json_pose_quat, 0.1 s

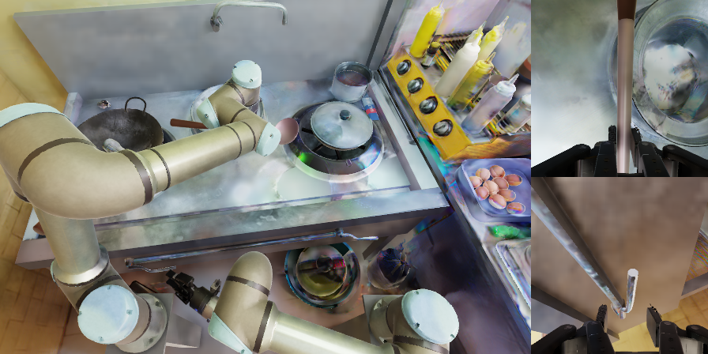R 153 344 -117, 51 86 -1, -35 20 -91, 44. L 603 85 160, 25 8 -96, 97 -7 25, 17. Camera -86 13 944, 53 0 -85, 0 -100 1
{"right": {"position": [0.153, 0.344, -0.117], "rotation": [0.703, -0.630, 0.327, -0.042], "gripper": 0.044}, "left": {"position": [0.603, 0.085, 0.160], "rotation": [0.058, 0.722, 0.679, 0.121], "gripper": 0.017}}

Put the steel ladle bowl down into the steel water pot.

{"right": {"rotation": [0.703, -0.630, 0.326, -0.042]}, "left": {"position": [0.680, 0.125, 0.226], "rotation": [0.070, 0.739, 0.641, 0.193], "gripper": 0.000}}
